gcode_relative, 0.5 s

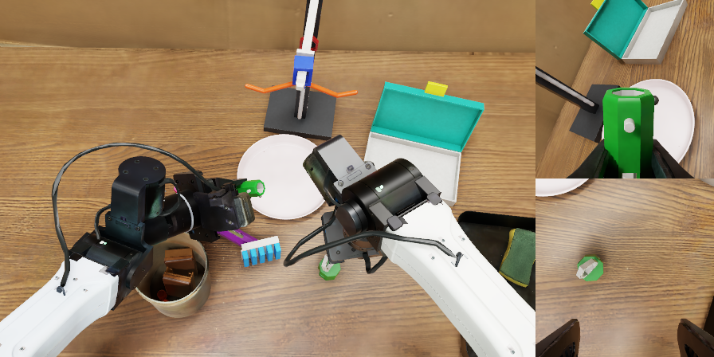R 250 -149 181, 21 -15 -97, 11 -98 18, 61. L 328 32 181, 53 -75 -39, -77 -24 -58, 24. Camera -2 -2 867, 46 -1 -89, 1 -100 1

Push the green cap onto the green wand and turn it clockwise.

T1 G91 G1 X7.7 Y19.5 Z-57.3 A6.5 B9.5 C-34.3 S61.5
T2 G91 G1 X0.3 Y-0.1 Z0.4 A0.0 B-0.1 C0.1 S0.0
